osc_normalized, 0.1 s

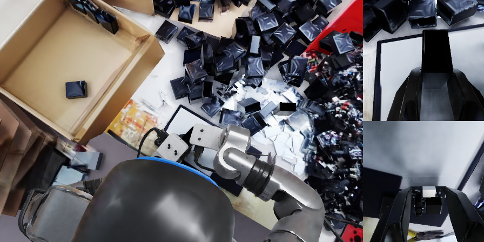R 204 -80 35, 0 -4 -100, 100 1 0, 34. L 196 23 32, 77 -36 -53, -43 -90 0, 23. Camera 94 3 760, 20 6 -98, 31 -95 0

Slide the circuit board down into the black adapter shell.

[-0.016, 0.019, 0.066, 0.176, -0.003, -0.048, 0.41, 0.000, 0.000, 0.000, 0.000, 0.000, 0.000, 0.83]
